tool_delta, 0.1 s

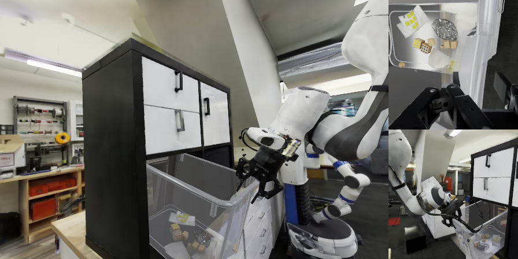R 150 185 502, -45 83 33, 67 56 -49, 48. Camera 398, 0 -5 100, 100 6 0

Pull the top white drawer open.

R500502487500500500501
